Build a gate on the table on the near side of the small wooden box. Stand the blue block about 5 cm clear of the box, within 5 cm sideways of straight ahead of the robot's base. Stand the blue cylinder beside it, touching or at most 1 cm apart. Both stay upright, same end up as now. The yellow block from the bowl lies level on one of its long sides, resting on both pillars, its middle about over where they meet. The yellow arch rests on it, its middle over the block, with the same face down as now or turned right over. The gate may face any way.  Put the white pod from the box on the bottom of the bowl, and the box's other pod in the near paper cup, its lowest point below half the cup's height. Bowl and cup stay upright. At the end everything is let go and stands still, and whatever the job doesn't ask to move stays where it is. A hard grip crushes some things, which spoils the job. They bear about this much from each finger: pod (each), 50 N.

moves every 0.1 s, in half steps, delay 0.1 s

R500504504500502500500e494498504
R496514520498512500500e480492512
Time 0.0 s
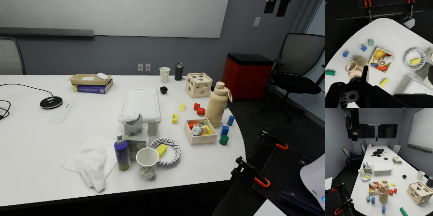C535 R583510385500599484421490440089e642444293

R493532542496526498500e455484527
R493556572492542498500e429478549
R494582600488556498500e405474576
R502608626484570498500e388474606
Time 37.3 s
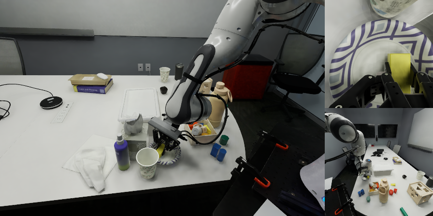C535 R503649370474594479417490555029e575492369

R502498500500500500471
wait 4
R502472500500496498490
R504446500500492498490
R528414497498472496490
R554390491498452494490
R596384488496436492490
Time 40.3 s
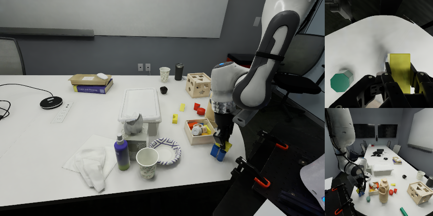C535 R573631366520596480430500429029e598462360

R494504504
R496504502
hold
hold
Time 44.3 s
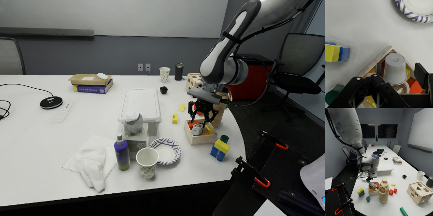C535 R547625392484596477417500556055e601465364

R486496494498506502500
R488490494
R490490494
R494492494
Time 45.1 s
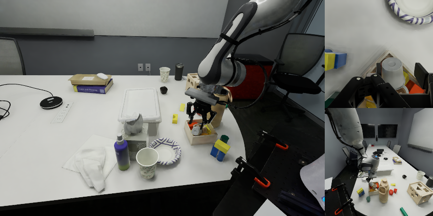C535 R544626392483596477420500560055e600466365

R504494498
R506496496
R506498496
R506498494
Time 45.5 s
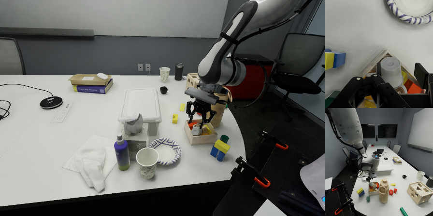C535 R544625392482596477420499560055e600466365

R506500494
R506500496
R504500498
hold
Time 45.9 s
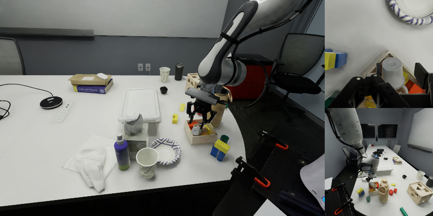C535 R545625391483596477419500559055e600466365

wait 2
R502526498498498500500
R500552496498494500500
R500564496498494500500
R498570500
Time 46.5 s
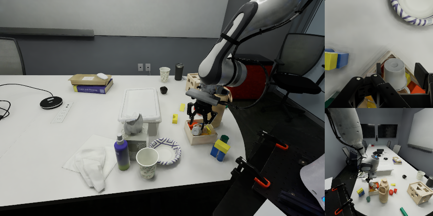C535 R546627389483595475418501558055e600467366

R494566512
R490558518
R490544520
R490534520
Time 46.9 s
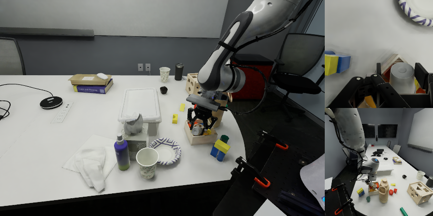C535 R546632388483595473418501557055e599471369

R490528518
R490524518506498500500
R492524516506498500500
R494522512
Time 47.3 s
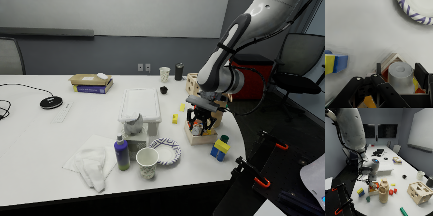C535 R546634389483595474418501557055e599472370

R496518508
R496510506
R498502504
hold
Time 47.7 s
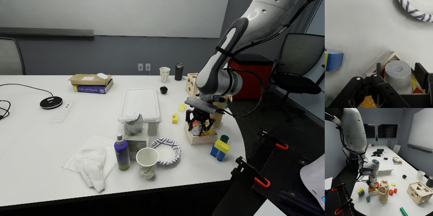C535 R545636391483595476417500556055e598474371

hold
hold
hold
R502500496500502500460
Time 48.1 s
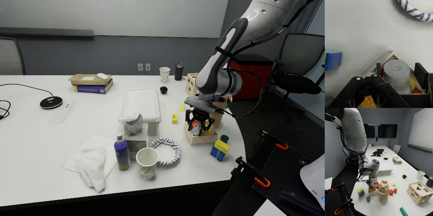C535 R545636391483596476417500556055e597474371

R502500496500502500460
R504500494498502498460
R512504488496502498460
R514504488496500498462
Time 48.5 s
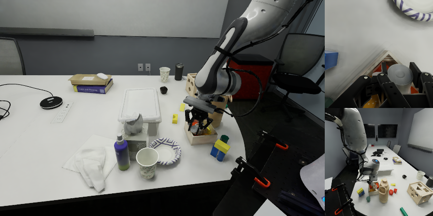C535 R543636392482596477418498557039e597474371

R514504488496500498462
R514504488496500498462
R514504488
R514504488
R514504488
R514504488
R514478488
R514452488
R502418480500500496490
R490386474504500492490
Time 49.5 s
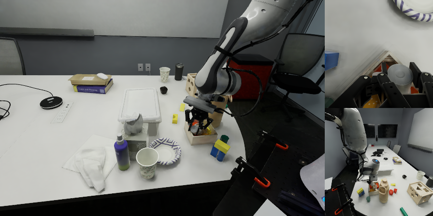C535 R543635392483596477418499557039e596472369

R447386445512500488490
R410400414518500484490
R384438390522498482490
R372470382524498480490
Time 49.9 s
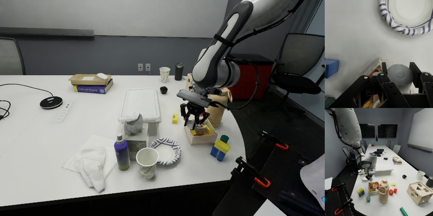C535 R532623384489598483418500557039e589465357

R376510394526500482490
R382538410526502484490
R409562444522502488490
R432580473516502492490
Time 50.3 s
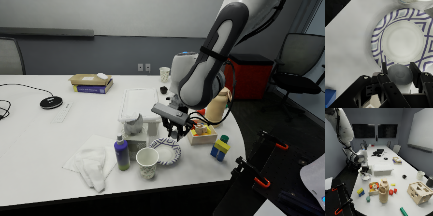C535 R514626366498600495417501556039e572467342

R462564501510502496490
R482540518506502498490
R488514522
R488496516
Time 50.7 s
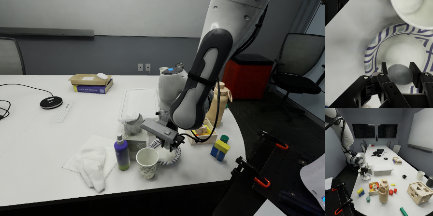C535 R511635365501600499418501557039e563473338

R486488508
R488488502
R492490498
R496492496
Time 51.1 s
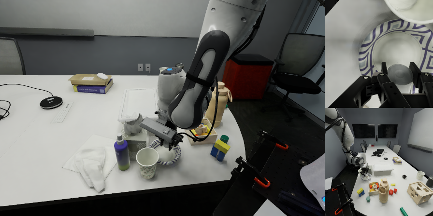C535 R509635367500600500418500557039e563474338

R500492496
R500494494
R500494494
R502496494
R504496494
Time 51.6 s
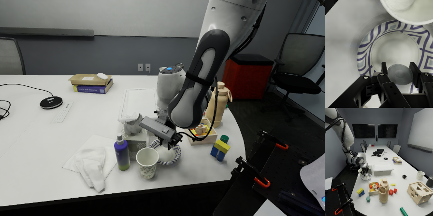C535 R509635367500600501418500557039e563474338

R506498496
R506498496
R508498498
R506498498
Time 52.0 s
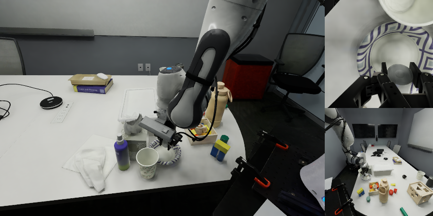C535 R509634366500600500418500557039e563474338

R506498498
hold
hold
hold
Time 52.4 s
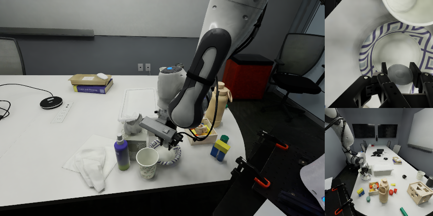C535 R509634366500600500418500557039e563473338

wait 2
R496522498
R492544492
R492562492
R490576496
R484570504
